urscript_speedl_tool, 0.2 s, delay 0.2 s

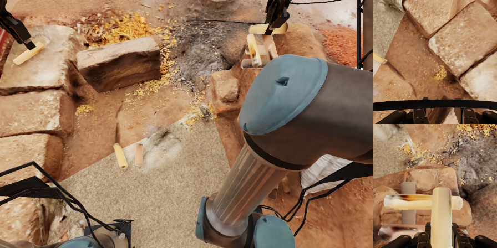R 315 396 601, 1 100 0, -3 0 100, 30. L -496 410 493, 0 100 0, -85 0 53, 42. Camera 841, 4 89 46, 100 -5 0

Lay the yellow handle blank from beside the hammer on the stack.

speedl(in_tool([0.000, 0.001, 0.028, 0.00, 0.00, 0.00]), a=5) # right
rq_move(255) # right
speedl(in_tool([0.000, 0.000, 0.000, 0.00, 0.00, 0.00]), a=5) # left
rq_move(132) # left
